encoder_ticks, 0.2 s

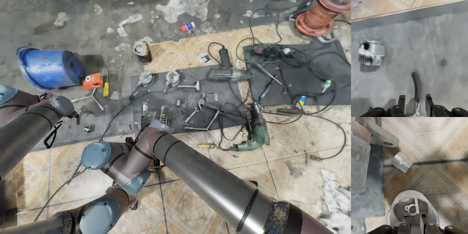R joints 146 -64 97 -122 -90 -39, 228 263 80, -1 -1 -100, -99 -10 1, 16. L joints 114 -72 115 -132 -90 24, 423 650 51, 0 0 -100, 0 100 0, 31. Camera 258 40 739, 23 1 -97, 0 -100 -1
3710,1319,3152,659,1023,1607,16,3341,1230,3352,542,1028,2324,31

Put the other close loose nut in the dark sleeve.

3664,1214,3252,659,1020,1572,16,3259,1159,3363,600,1027,2244,32
